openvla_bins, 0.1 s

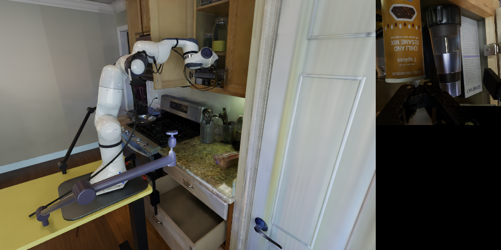R 129 -409 1431, 6 2 100, -99 -10 6, 62. Camera 725, 0 -94 -34

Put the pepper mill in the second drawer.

128 127 128 128 128 128 180
